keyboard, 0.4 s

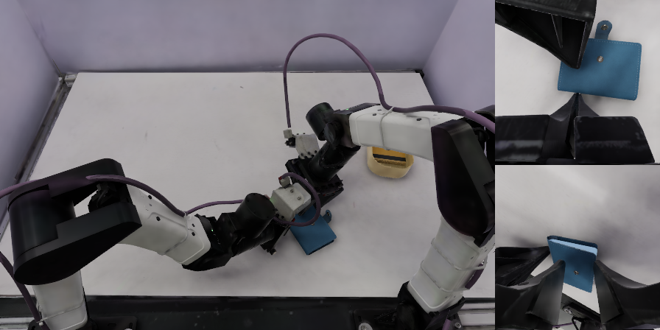R 137 672 381, -35 94 -3, 84 33 44, 38. L 84 686 337, 69 50 52, 60 0 -80, 0. Camera 705, 0 80 59, 100 0 0

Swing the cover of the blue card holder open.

R> a11 r22 i3 e5 j3 x1 L> a34 r7 s33 k1 e1 j1
